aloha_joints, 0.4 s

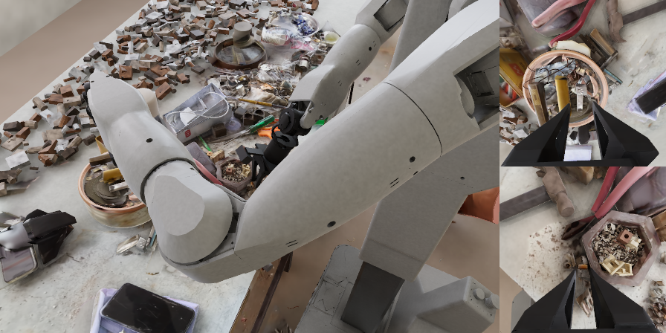R joints -41 -30 93 102 -76 -38 -38, 390 93 24, 31 36 -88, 76 -65 0, 22. L joints 50 50 -62 -82 -23 -8 82, 621 300 168, -2 -3 -100, -81 59 0, 37. Camera 52 754 904, 32 -59 -74, -88 -48 0
[0.871, 0.870, -1.086, -1.438, -0.406, -0.142, 1.434, 0.42, -0.720, -0.527, 1.615, 1.784, -1.321, -0.659, -0.665, 0.25]

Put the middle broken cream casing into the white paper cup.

[0.871, 0.870, -1.086, -1.438, -0.406, -0.142, 1.434, 0.42, -0.719, -0.523, 1.617, 1.777, -1.320, -0.659, -0.663, 0.09]
